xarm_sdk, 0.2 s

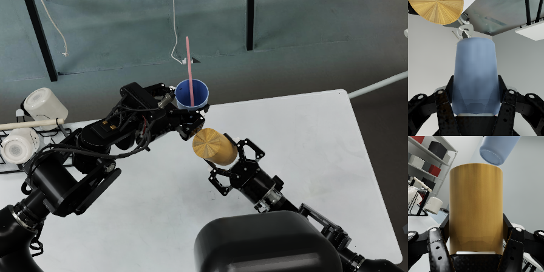R 443 -38 203, 75 62 22, 48 -75 46, 71. L 478 5 370, 55 -73 -42, 80 60 -1, 65. Camera -55 60 1231, 46 -6 -89, -14 -99 0
right.set_servo_cartesian([443.4, -38.0, 202.7, 64.0, -59.2, 152.1])
right.set_gripper_position(691)
left.set_servo_cartesian([477.8, 4.8, 369.6, -179.2, 65.3, 127.8])
left.set_gripper_position(631)

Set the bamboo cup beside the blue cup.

right.set_servo_cartesian([458.6, -14.6, 214.7, 35.6, -68.7, 182.8])
right.set_gripper_position(493)
left.set_servo_cartesian([481.7, -0.8, 370.6, -179.9, 65.4, 127.1])
left.set_gripper_position(445)
